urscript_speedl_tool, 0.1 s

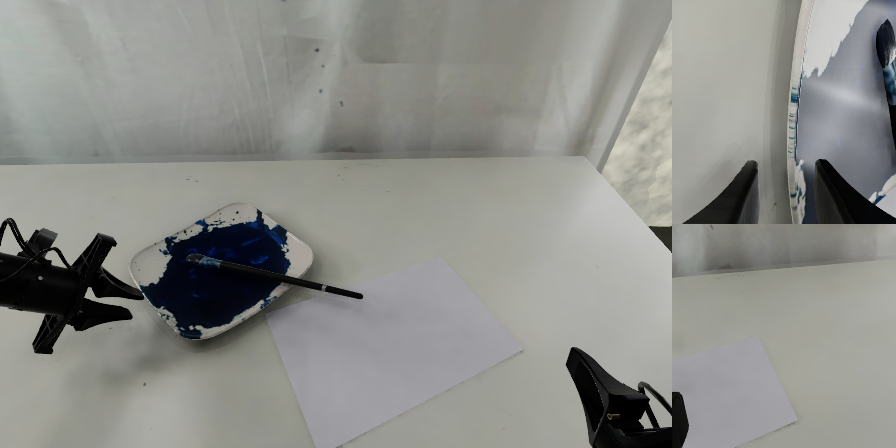R 244 321 183, -10 27 96, 99 8 8, 100. L -306 440 358, 53 76 38, 55 -64 54, 24. Camera 486, -2 65 76, 100 4 0

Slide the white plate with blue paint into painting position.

speedl(in_tool([0.000, 0.000, 0.000, 0.00, 0.00, 0.00]), a=5) # right
rq_move(0) # right
speedl(in_tool([-0.001, 0.019, 0.064, -0.02, -0.02, 0.02]), a=5) # left
rq_move(194) # left
